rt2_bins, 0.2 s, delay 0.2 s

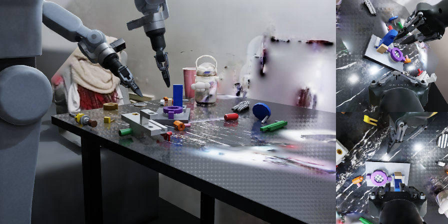R 530 -6 119, 16 -16 -97, 67 74 0, 26. L 449 42 82, 19 -78 -60, -48 -60 63, 0. Camera -278 -1018 304, 61 76 -22, 78 -62 0

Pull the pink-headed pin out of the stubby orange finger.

0 121 114 146 129 133 137 192 129 103 128 136 119 129 255
